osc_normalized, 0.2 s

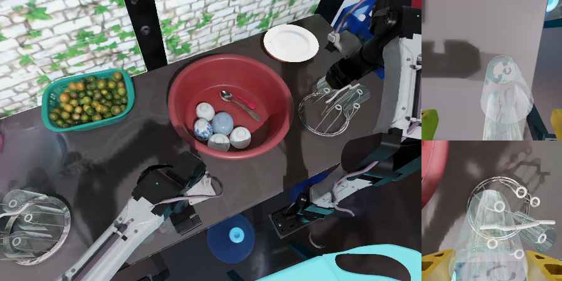R 284 -518 283, 27 -17 -95, 10 -97 20, 55. L 165 33 141, 2 -8 -100, -100 -5 -2, 92. Camera 41 4 808, 37 -17 -91, -41 -91 0

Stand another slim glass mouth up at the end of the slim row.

[0.063, 0.310, 0.017, 0.207, -0.277, 0.103, 0.07, 0.139, -0.050, 0.169, -0.510, 0.027, 0.205, -1.00]
